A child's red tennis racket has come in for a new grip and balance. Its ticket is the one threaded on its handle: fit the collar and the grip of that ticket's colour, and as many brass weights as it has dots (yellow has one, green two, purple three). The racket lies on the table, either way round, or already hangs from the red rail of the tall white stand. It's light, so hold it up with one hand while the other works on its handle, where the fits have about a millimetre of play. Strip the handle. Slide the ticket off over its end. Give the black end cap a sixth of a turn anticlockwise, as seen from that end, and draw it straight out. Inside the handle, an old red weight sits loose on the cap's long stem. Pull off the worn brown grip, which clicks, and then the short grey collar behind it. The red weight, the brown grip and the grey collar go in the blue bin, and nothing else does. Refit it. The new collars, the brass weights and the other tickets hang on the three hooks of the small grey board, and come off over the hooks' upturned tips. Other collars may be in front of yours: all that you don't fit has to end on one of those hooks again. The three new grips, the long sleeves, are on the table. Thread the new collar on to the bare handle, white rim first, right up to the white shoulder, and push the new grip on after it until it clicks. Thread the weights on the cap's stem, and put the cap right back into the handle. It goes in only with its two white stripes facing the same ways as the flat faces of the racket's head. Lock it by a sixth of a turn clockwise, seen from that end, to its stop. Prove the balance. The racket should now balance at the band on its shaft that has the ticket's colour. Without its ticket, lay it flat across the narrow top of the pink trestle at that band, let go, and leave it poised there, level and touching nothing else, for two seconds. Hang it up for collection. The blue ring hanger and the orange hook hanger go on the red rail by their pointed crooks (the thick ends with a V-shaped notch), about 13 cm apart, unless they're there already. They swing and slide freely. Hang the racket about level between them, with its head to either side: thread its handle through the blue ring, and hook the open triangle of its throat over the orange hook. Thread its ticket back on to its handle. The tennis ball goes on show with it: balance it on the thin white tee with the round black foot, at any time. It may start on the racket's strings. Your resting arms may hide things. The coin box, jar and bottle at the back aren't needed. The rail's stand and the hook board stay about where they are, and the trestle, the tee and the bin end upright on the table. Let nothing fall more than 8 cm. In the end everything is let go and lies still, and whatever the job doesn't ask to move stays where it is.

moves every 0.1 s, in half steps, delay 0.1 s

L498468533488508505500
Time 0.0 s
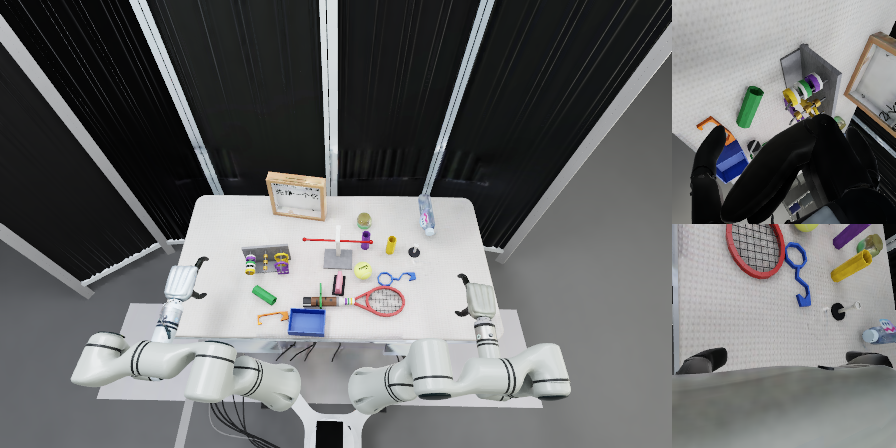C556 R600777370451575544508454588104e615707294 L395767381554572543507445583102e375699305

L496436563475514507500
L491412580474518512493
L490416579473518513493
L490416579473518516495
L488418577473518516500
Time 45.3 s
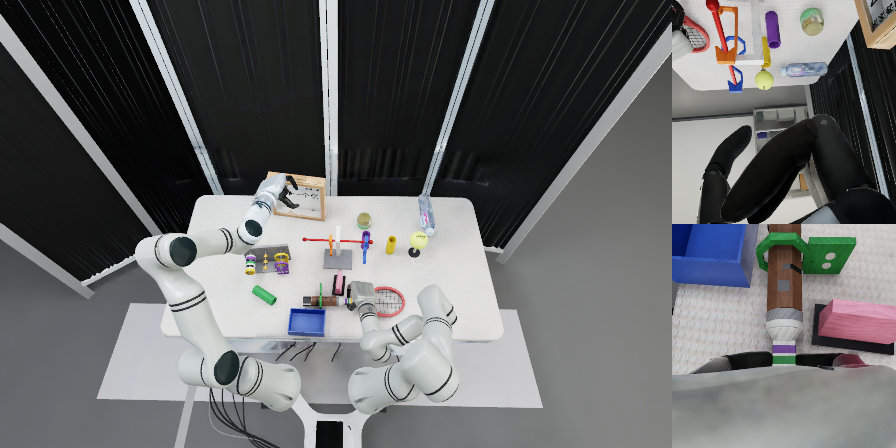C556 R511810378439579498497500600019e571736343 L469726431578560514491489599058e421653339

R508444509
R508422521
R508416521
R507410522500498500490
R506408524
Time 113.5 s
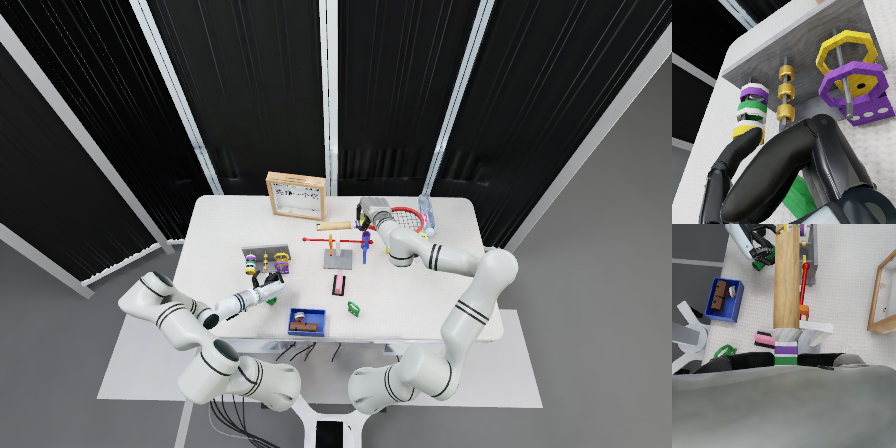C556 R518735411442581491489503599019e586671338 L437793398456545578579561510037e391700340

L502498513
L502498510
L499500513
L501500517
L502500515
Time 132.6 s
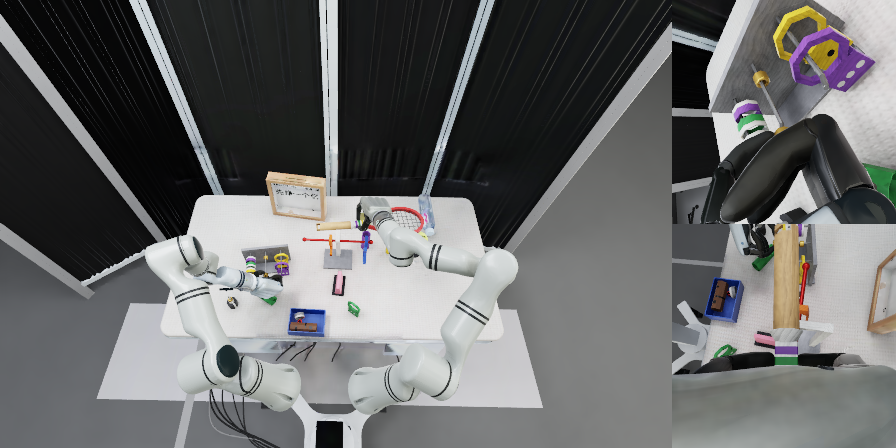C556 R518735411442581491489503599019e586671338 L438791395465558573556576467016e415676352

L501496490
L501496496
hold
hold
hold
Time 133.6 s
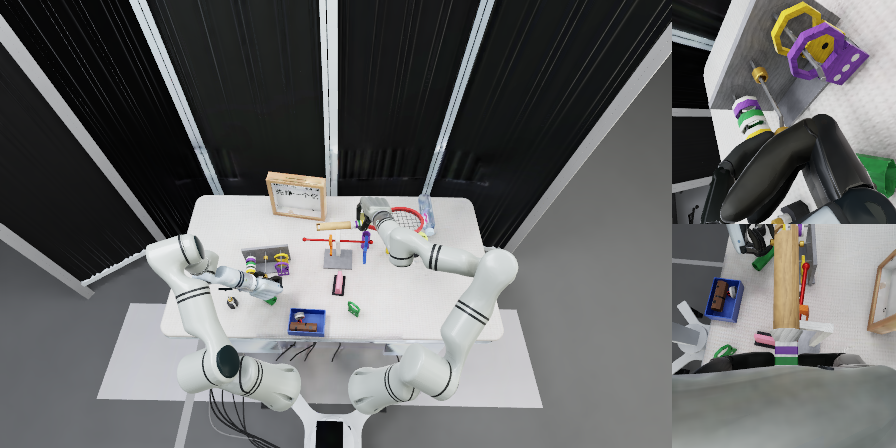C556 R518735411442581491489503599019e586671338 L438791394465560572556575465016e416674352

hold
hold
hold
hold
hold
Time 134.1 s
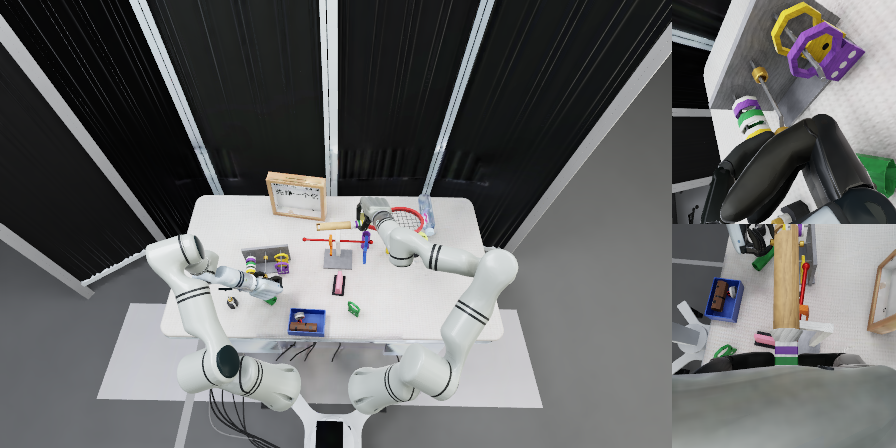C556 R518735411442581491489503599019e586671338 L438791394465560572556575465016e416674352

hold
hold
hold
hold
hold
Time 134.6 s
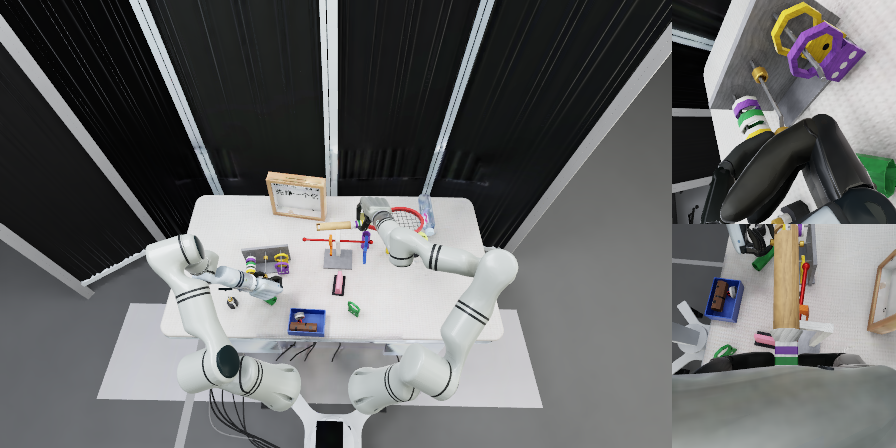C556 R518735411442581491489503599019e586671338 L438791393465560572556575465016e416674352

hold
hold
hold
hold
hold
hold
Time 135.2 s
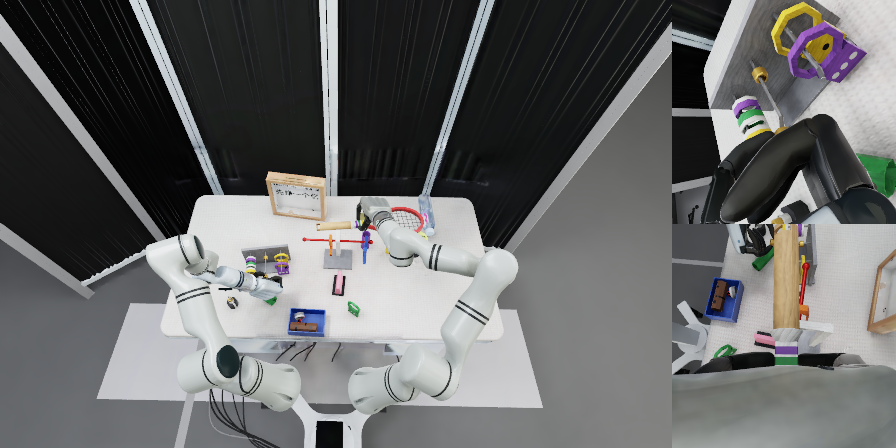C556 R518735411442581491489503599019e586671338 L438791393465560572556575465016e415674351

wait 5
L498498485498492493490
L497494470496484489490
L489494477495476482490
L484494488494472479490
L480496493496468478490
L482496493494468476490
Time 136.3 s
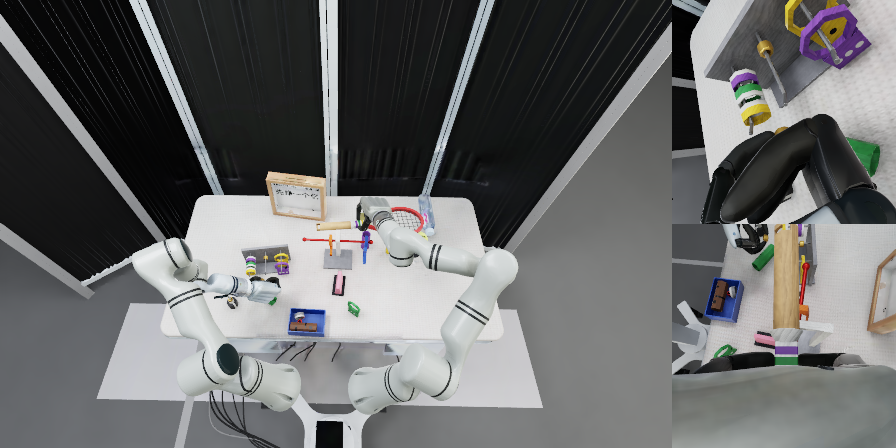C556 R518735411442581491489503599019e586671338 L436789389461568563571565473016e408675348

L482496490494470476490
L484494491496470478490
L482496490494468476490
L482496490494470476490
L481496491494470479490
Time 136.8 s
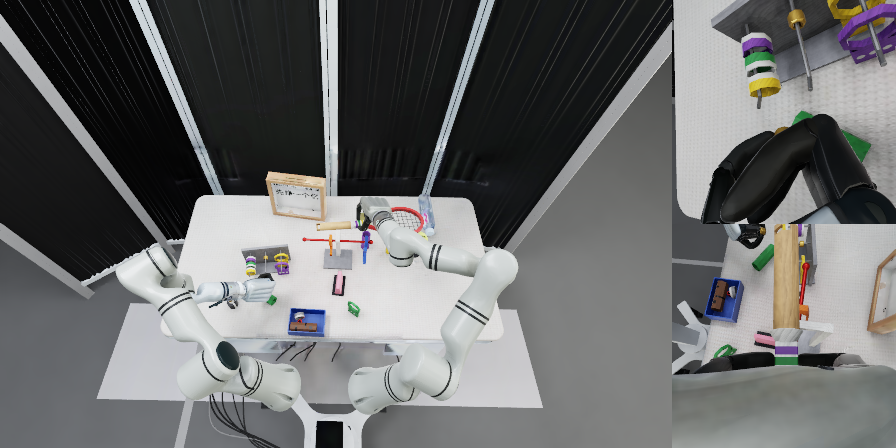C556 R518735411442581491489503599019e586671338 L431788386461579548588547492016e400678344

L482494493494470479490
L482494493494470476490
L482496493494468476490
L482498493496468478490
L484498491494470476490
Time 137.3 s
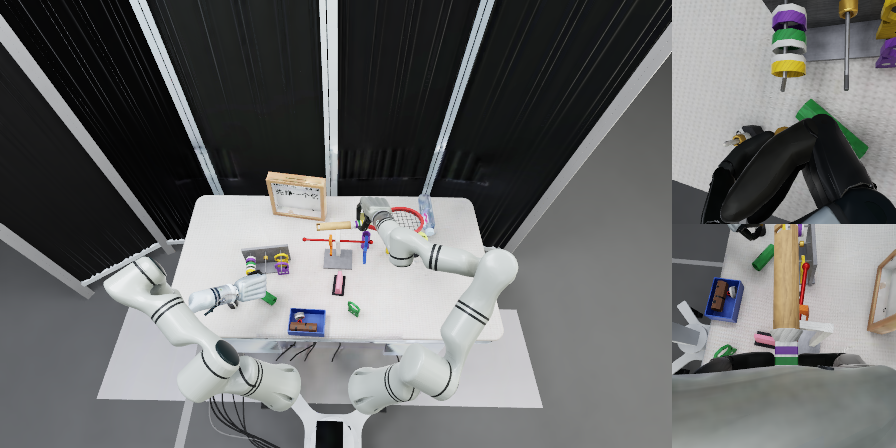C556 R518735411442581491489503599019e586671338 L427787384467588533594529516016e393681339

L484498491494470476490
L484498494494470479490
L484500491493470478490
L484498491494470476490
L482498493496470478490
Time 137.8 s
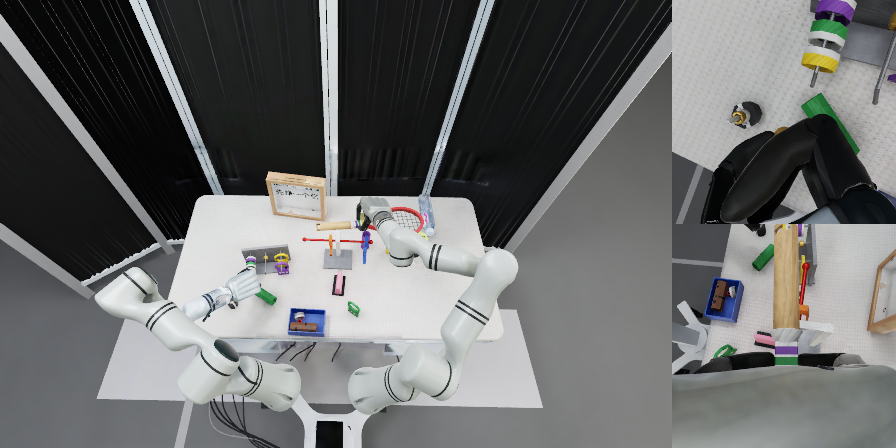C556 R518735411442581491489503599019e586671338 L422787381479596520591511540016e388685335

L484500494496470478490
L484500494493468478490
L484500494493468478490
L484500497496470478490
L484502494496470478490
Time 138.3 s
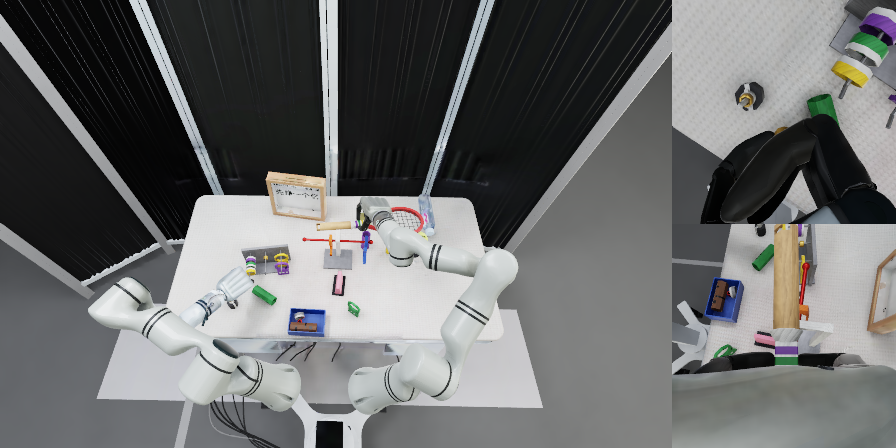C556 R518735411442581491489503599019e586671338 L418786380495599511577497564016e384689330

L484500494494470476490
L484500494493470478490
L484500497494470479490
L484502497494470476490
L483502496494470476490
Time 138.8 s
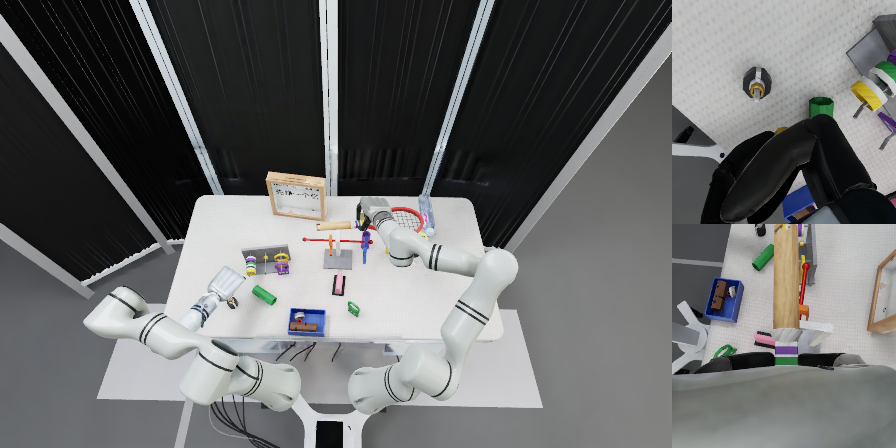C556 R518735411442581491489503599019e586671338 L414786379513599507555487582016e381692326

L483502496494470479490
L484500497494468479490
L484500497493468478490
L483502496494470476490
L483504496494470479490
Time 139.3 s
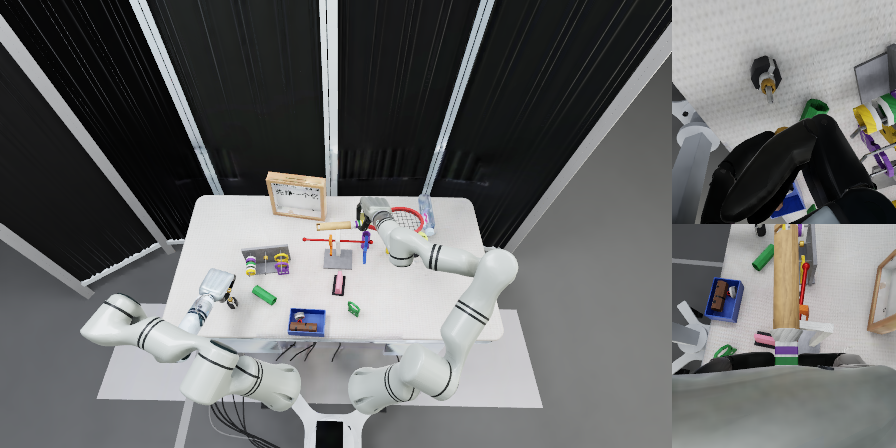C556 R518735411442581491489503599019e586671338 L410786378532595507527484595016e380694322

L488512495496480486490
L497516497498492493490
L497518500500496497490
L497516500500496497490
L496516499500496497490
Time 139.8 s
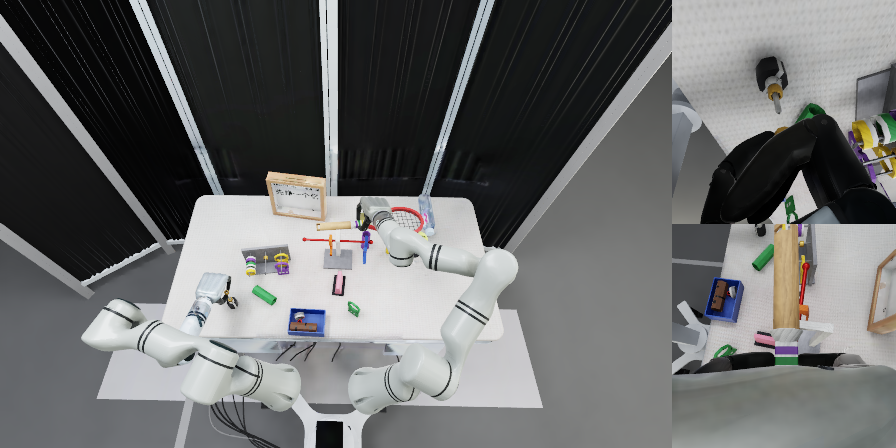C556 R518735411442581491489503599019e586671338 L408789377539592509514484598016e379697321

L496516502500496497490
L497512500
L500504500
L499502502
hold
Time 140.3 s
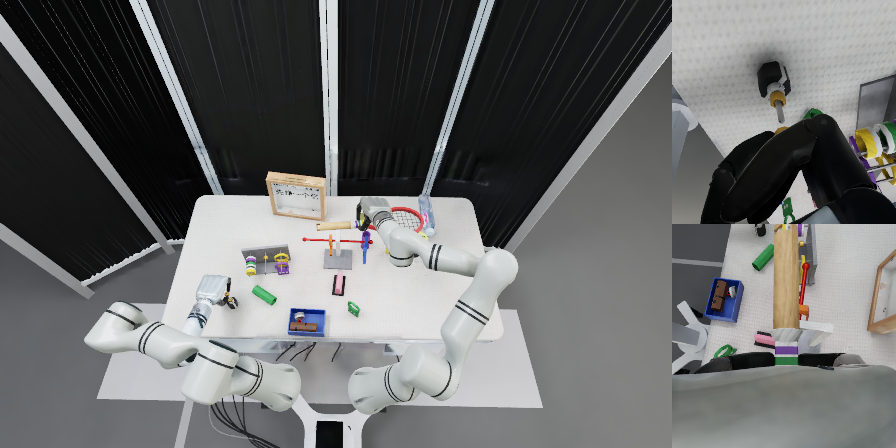C556 R518735411442581491489503599019e586671338 L408791377540591510512484598016e379700320

hold
L500506500500496500490
L500512500
L500512500
L499512502
L498514499
L498512499
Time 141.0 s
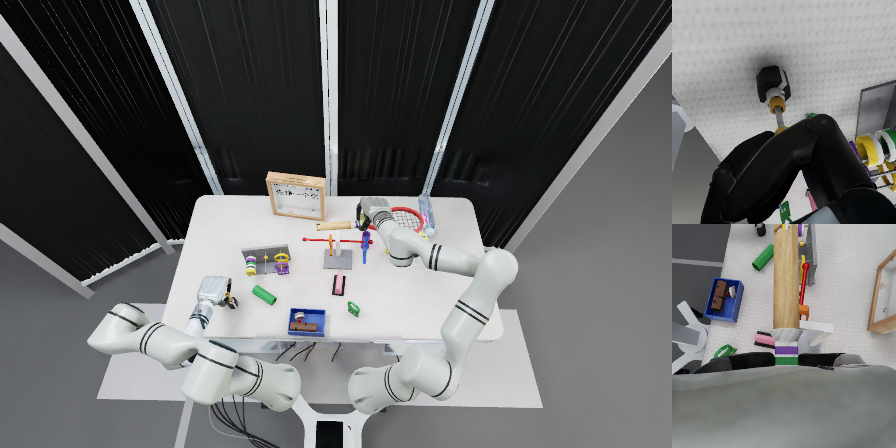C556 R518735411442581491489503599019e586671338 L408794377540591511511484598016e379702321

L500512500
L500514500
L500510500
L500510500
L500514500
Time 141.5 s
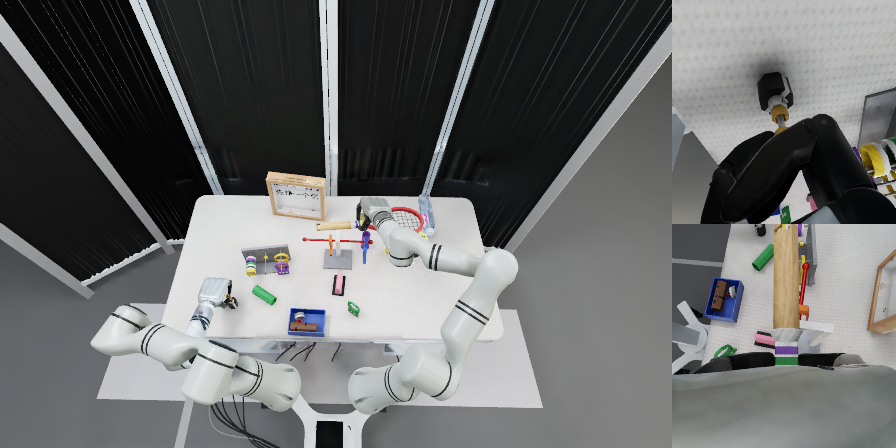C556 R518735411442581491489503599019e586671338 L407797377540591511510484598016e379705320

L501512498
L501506498
hold
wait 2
L500500500500498500519
L500500500500498500519
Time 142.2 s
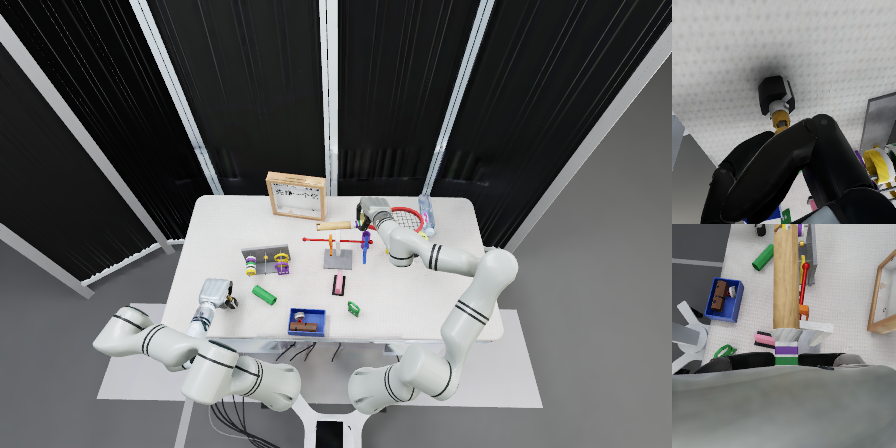C556 R518735411442581491489503599019e586671338 L407798377540591511510484598016e379706320

L500500500498500499510
hold
hold
hold
hold
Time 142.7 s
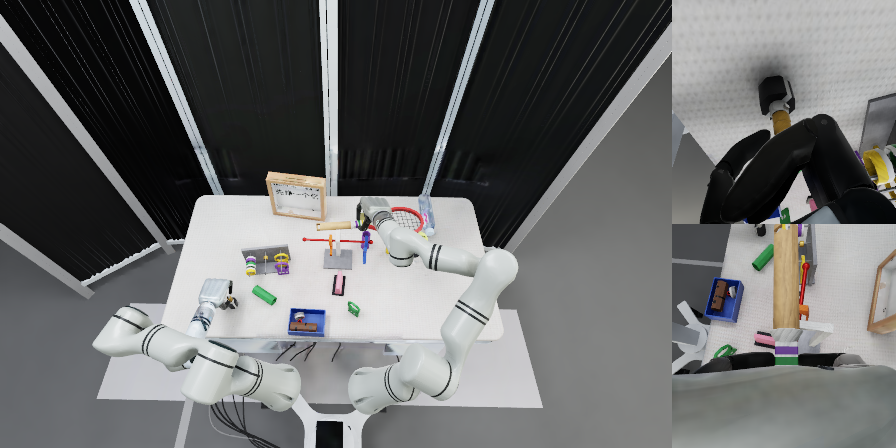C556 R518735411442581491489503599019e586671338 L407798377541591510510484598024e379706320

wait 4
L498472496
L497444492
L500452497505510512500
L509472502506520524500
L519488503506524524500
L519494506507524525500
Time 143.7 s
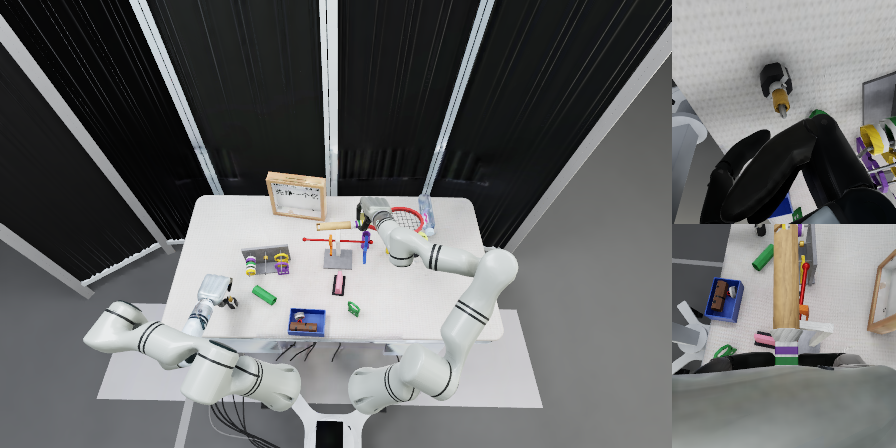C556 R518735411442581491489503599019e586671338 L409790376531595509521484596024e379699321

L517498504507524525500
L519498506507526525500
L518498507507526525500
L519498506507524525500
L519500506507524525500
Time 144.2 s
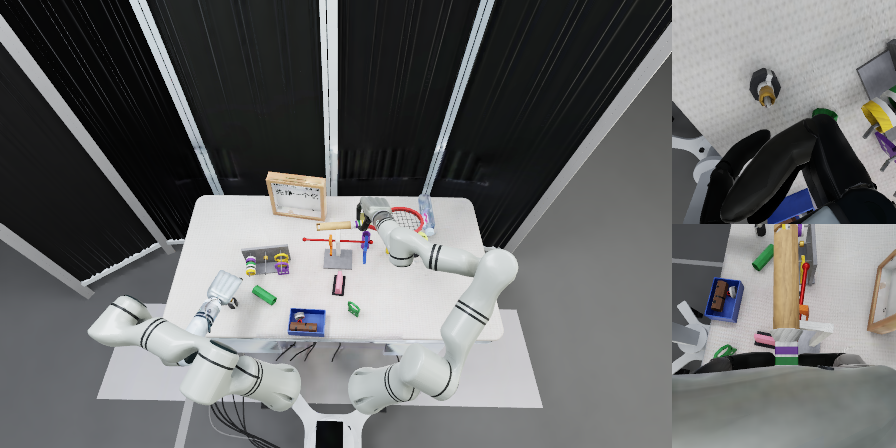C556 R518735411442581491489503599019e586671338 L413789377510599511546486588024e380699324

L519500506506526524500
L516502506506526524500
L513502506506526527500
L515502508506526527500
L515502508506526524500
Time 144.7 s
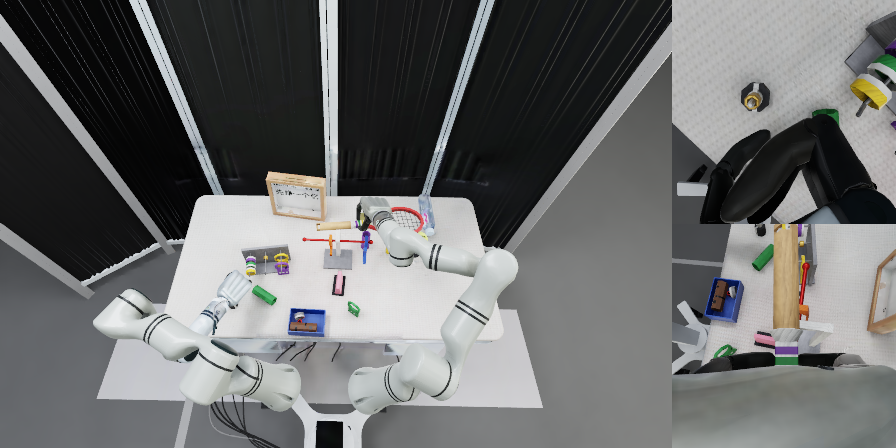C556 R518735411442581491489503599019e586671338 L417789379489598517567495574024e382698328

L512504508505524525500
L511504509506524527500
L512504511507526525500
L511506509506526527500
L511506509505526525500
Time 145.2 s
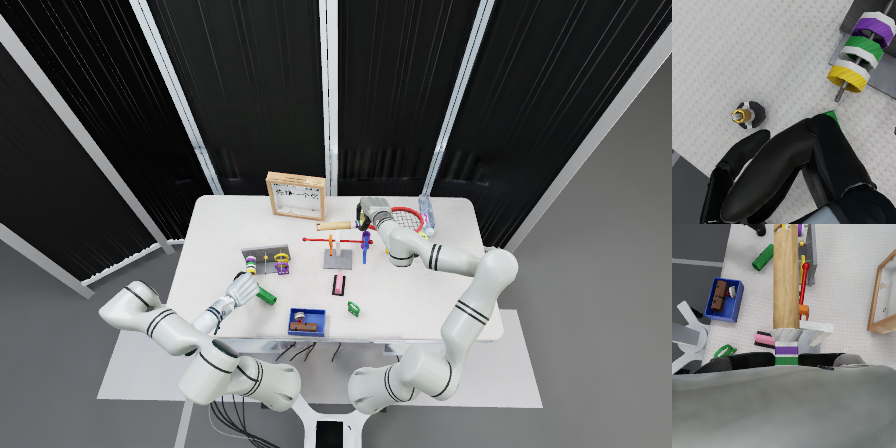C556 R518735411442581491489503599019e586671338 L420790381471592527582509556024e385697333

L511506509505526525500
L506506511506526527500
L506508511506524527500
L505508512506526527508
L508508512505526525508
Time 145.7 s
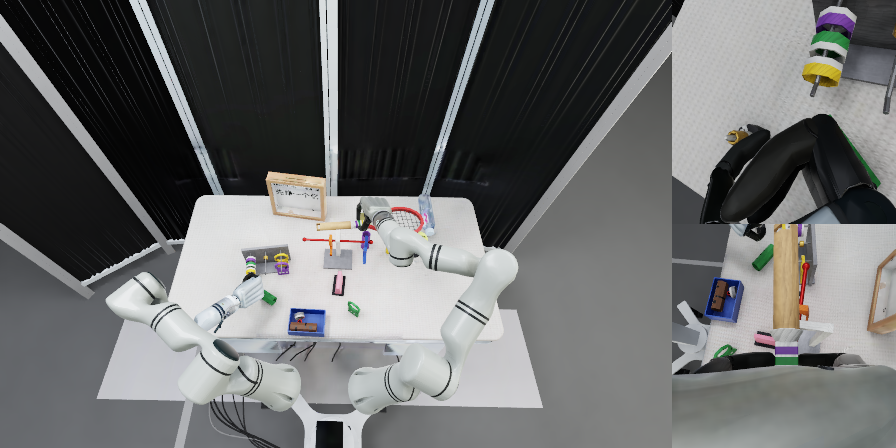C556 R518735411442581491489503599019e586671338 L422792384458581540589528537026e389694337

L508508512506526527510
L508508512506524527508
L508508509505524525510
L508508509503524524508
L503506508502516515505
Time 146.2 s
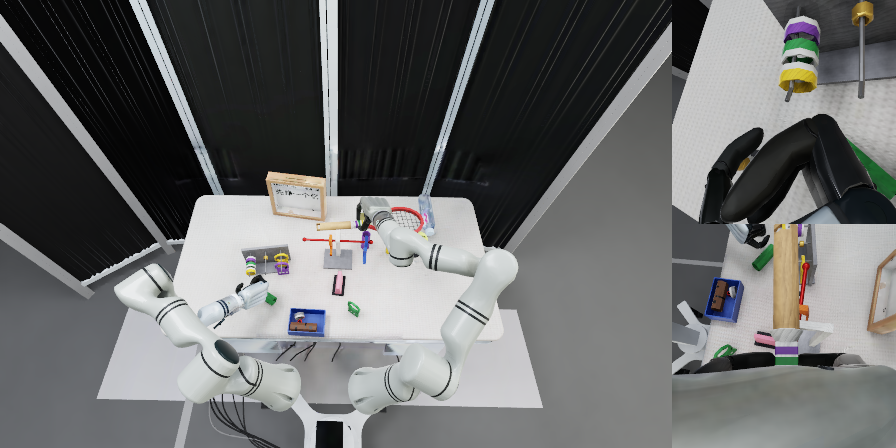C556 R518735411442581491489503599019e586671338 L424793387451568554586547519037e393692342

L503506508504516517508
L505506510504522522508
L505506507502514515505
L500502503502504504500
hold
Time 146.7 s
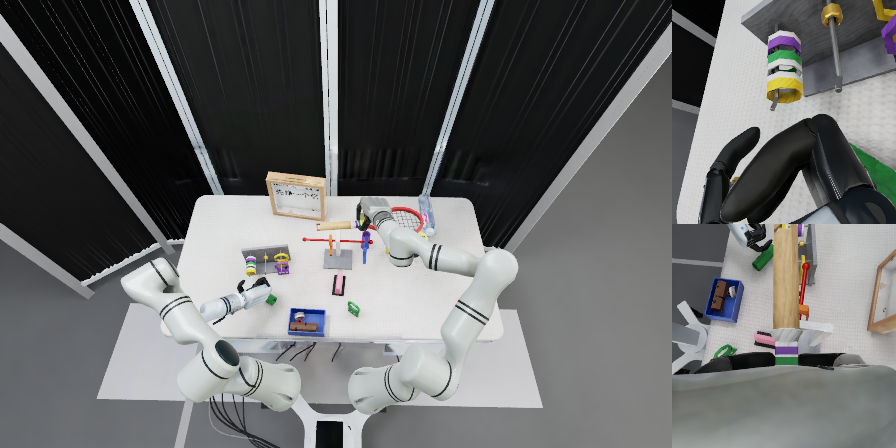C556 R518735411442581491489503599019e586671338 L425794389450559563580559509042e397691345

hold
hold
hold
L497500519
L498500533
L499498531
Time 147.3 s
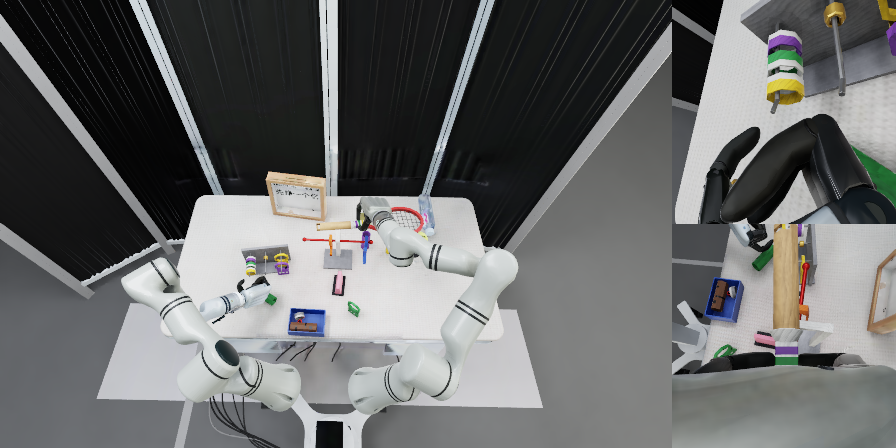C556 R518735411442581491489503599019e586671338 L424795391450560562581558509043e397691345

L503500524
L500500521
L501498520
L501500511
L501500511
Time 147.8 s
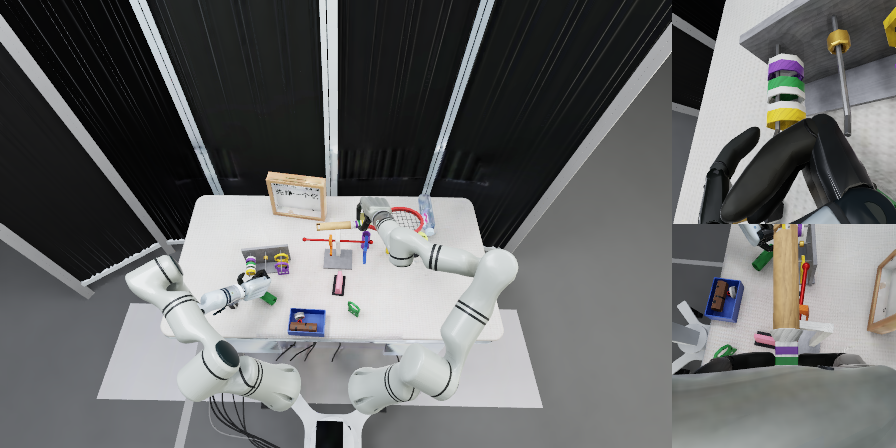C556 R518735411442581491489503599019e586671338 L424795396450559563580559509043e399691346

L501500514
L501498517
L502500515
L502500510
L502500504500502500460
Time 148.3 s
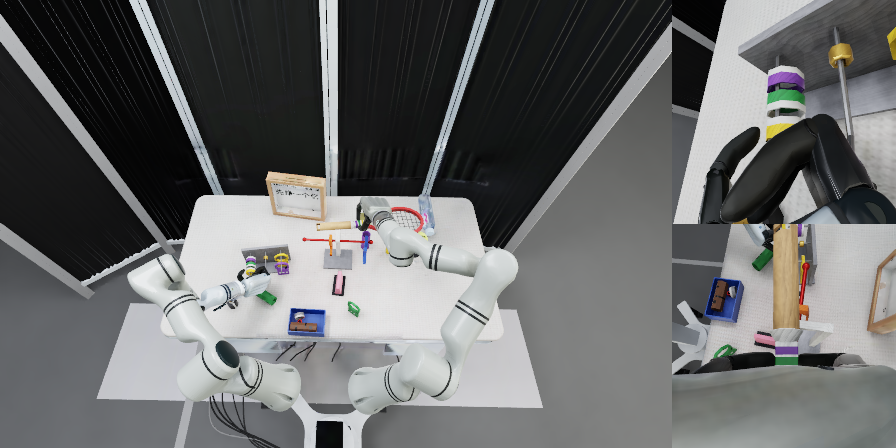C556 R518735411442581491489503599019e586671338 L423795399450559563580559509043e400691347

L502500501500502500460
L502498501502500501472
L502500501500500500472
L503500500498500499472
hold
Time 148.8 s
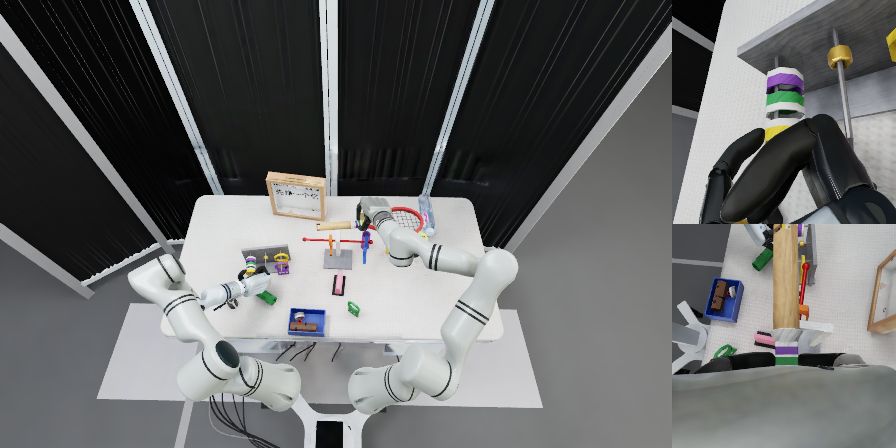C556 R518735411442581491489503599019e586671338 L424795400450560563581559509033e400690347

hold
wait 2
L503488481
L504476461
L505480449
L502490443
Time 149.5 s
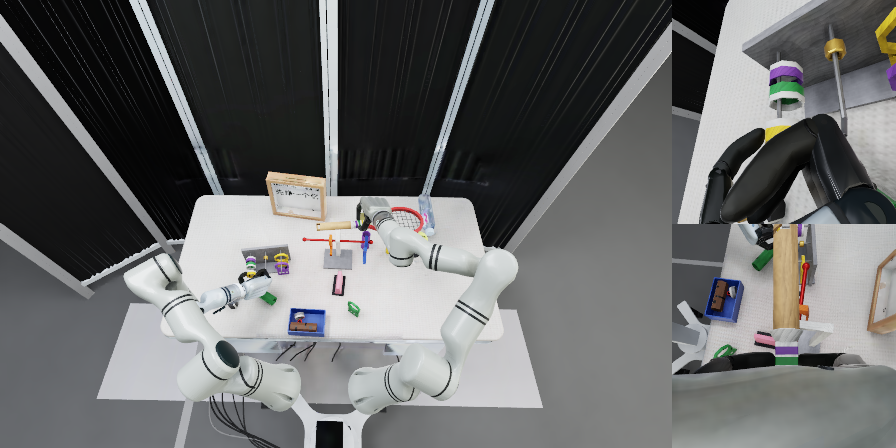C556 R518735411442581491489503599019e586671338 L425792395451559564580559508033e399688346

L516498445
L531498453
L552498479
L567500500
L562500509
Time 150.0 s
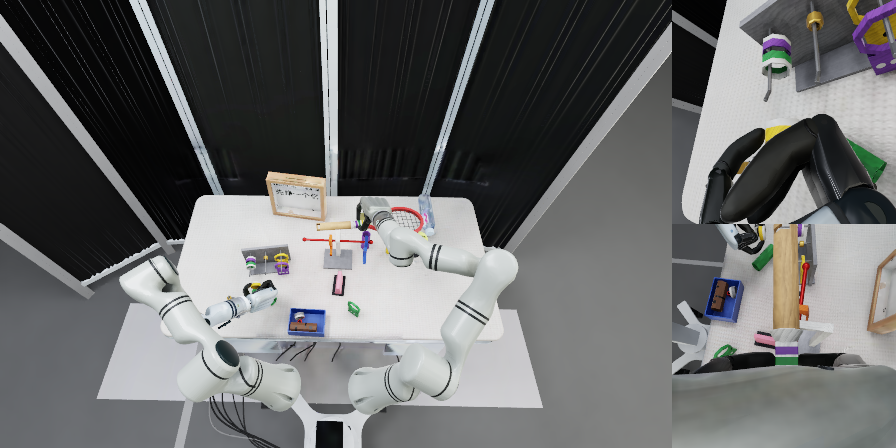C556 R518735411442581491489503599019e586671338 L433791385450559563580559509033e398689345

L556502506
L553502506
L551502505
L541502504
L524500503
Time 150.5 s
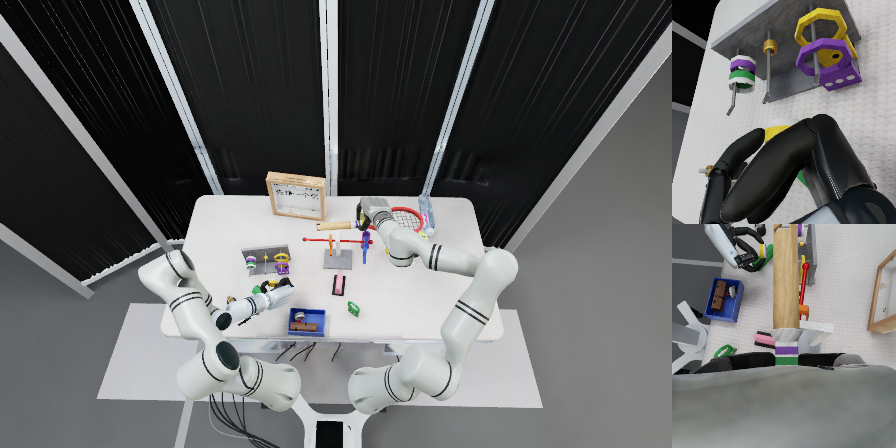C556 R518735411442581491489503599019e586671338 L446791387450559563580559508033e405691350

L518500507
L515500513
L517498514
L512500511
L512500511
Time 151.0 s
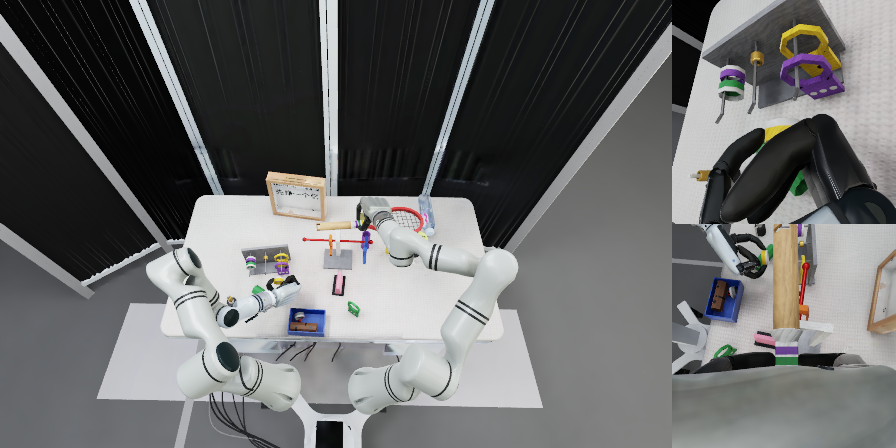C556 R518735411442581491489503599019e586671338 L450791389450559563580559508033e408691353

L512502511
L512500511
L509500508
L506500505
hold
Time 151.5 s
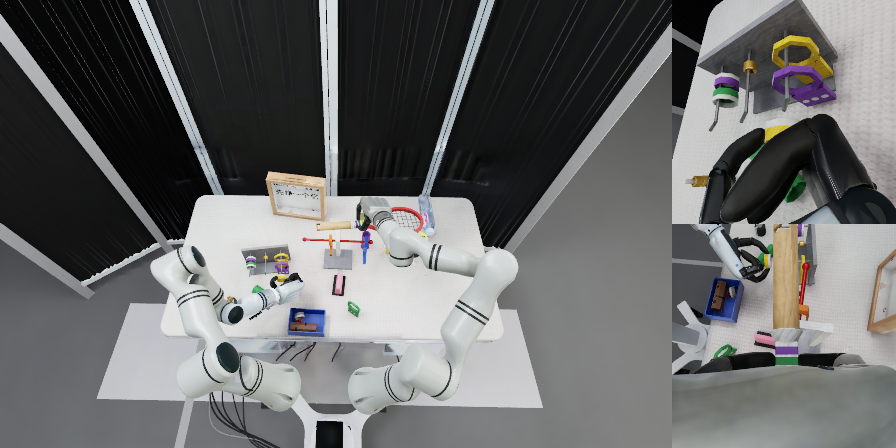C556 R518735411442581491489503599019e586671338 L453791391450559563580559508033e410691354

hold
hold
L496502520500500503490
L494504534
L495500530
L497502521
